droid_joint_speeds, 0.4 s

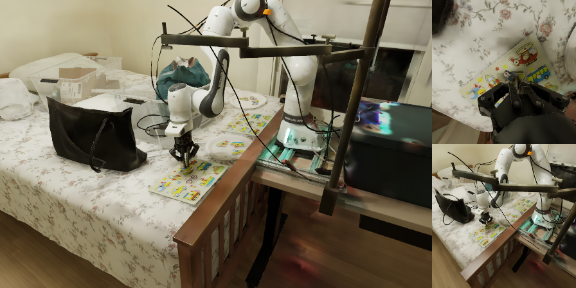R joints 8 37 31 -129 -37 154 -74, 364 360 40, -6 2 -100, -60 -80 2, 12. Camera -228 1201 718, 41 -77 -49, -88 -47 0

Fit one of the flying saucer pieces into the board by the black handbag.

[0.06, 0.05, -0.07, 0.02, -0.03, 0.05, 0.02, 1.00]
